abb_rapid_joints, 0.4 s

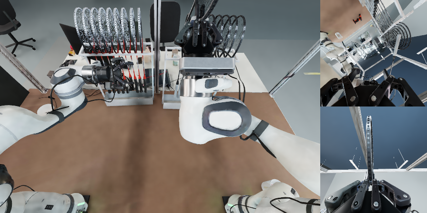R joints 39 -11 17 -96 -133 117 110, 425 -99 964, 73 0 68, -1 -100 0, 10. L joints -3 -6 -15 -109 -98 106 -41, 516 122 667, 3 -100 6, 83 6 55, 88. Camera 6 8 1116, 58 -2 -81, 1 -100 3
T_ROB_R: MoveAbsJ [39.0,-11.0,16.6,-95.7,-133.3,117.4,110.2], vmax, fine, tool0;
T_ROB_R: g_MoveTo 10.5;
T_ROB_L: MoveAbsJ [-3.3,-5.7,-14.8,-109.2,-98.5,106.1,-41.2], vmax, fine, tool0;
T_ROB_L: g_MoveTo 88.0;

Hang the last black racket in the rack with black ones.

T_ROB_R: MoveAbsJ [38.8,-10.8,16.5,-96.8,-133.9,116.6,111.5], vmax, fine, tool0;
T_ROB_R: g_MoveTo 0.0;
T_ROB_L: MoveAbsJ [-3.3,-5.5,-14.8,-109.2,-98.4,106.1,-41.1], vmax, fine, tool0;
